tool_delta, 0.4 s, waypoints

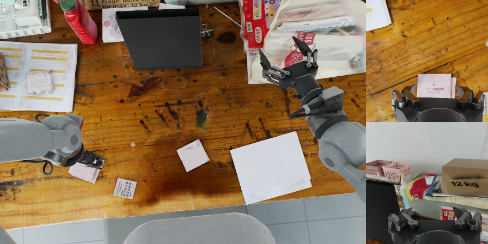R 219 993 436, -34 37 87, 93 0 36, 87. L -277 1292 211, 1 100 0, 96 -1 -28, 85. Camera 1314, 0 97 25, 100 0 0

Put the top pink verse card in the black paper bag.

R500500499500500500501 L501498502500500500499
